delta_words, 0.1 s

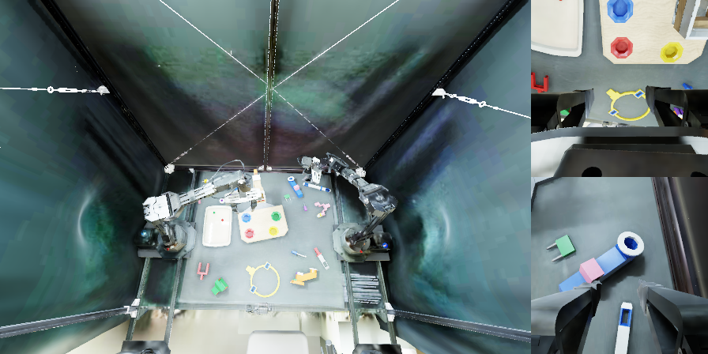R 243 1137 560, -56 83 3, 15 6 99, 31. L -69 966 302, 4 97 -25, 98 1 20, 53. Camera 1240, 2 90 44, 100 -2 0

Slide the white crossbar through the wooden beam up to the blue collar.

R right 35 down 18 tipnear 1 cw 2 tipright 5 open 1 L right 0 open 1
